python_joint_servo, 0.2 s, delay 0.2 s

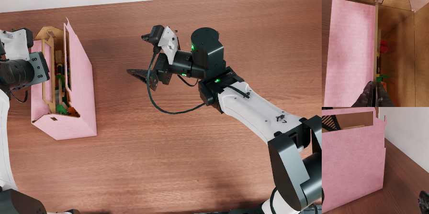R joints 23 102 63 25 -42 -9, 410 58 247, 38 90 -19, 92 -39 -2, 96. L joints 14 91 84 -52 17 2, 399 299 236, 54 -16 -83, 7 -97 24, 2. Camera 38 20 909, 33 -1 -94, -7 -100 -1
right.servo_j([0.401, 1.787, 1.107, 0.430, -0.738, -0.153])
right.gripper.move(0.096)
left.servo_j([0.251, 1.594, 1.462, -0.900, 0.298, 0.028])
left.gripper.move(0.002)

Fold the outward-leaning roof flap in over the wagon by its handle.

right.servo_j([0.400, 1.786, 1.105, 0.432, -0.736, -0.151])
right.gripper.move(0.097)
left.servo_j([0.254, 1.595, 1.455, -0.894, 0.299, 0.030])
left.gripper.move(0.017)
